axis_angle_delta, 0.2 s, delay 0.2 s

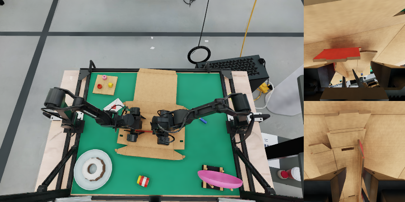R -29 -24 24, 3 37 -93, -100 9 0, 27. L -2 69 24, 12 -72 -68, 96 -9 26, 73. Camera -284 9 1012, 40 1 -91, 1 -100 -1

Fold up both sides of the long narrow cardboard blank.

right position: 0.0 -0.2 -1.1; rotation: -0.98 -0.05 -0.20 0.8; gripper: 2.8
left position: 0.0 0.1 -0.1; rotation: 0.48 0.86 -0.17 0.5; gripper: 6.1
